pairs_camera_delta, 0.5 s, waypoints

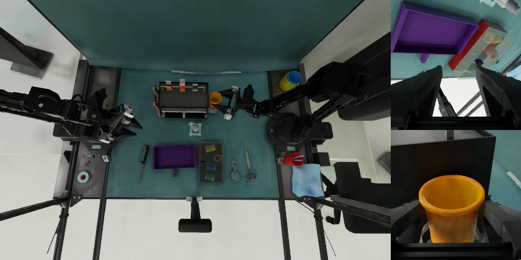R 93 -143 716, -96 -25 14, 27 -94 19, 49. L -224 2 571, 57 26 78, 72 -61 -32, 34. Camera 783, 1 -21 -98

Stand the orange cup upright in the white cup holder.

R: position x=-1 y=+5 z=+14 rotation rx=+0.0 ry=-0.3 rz=-0.3 grip=-44 | L: grip=+1
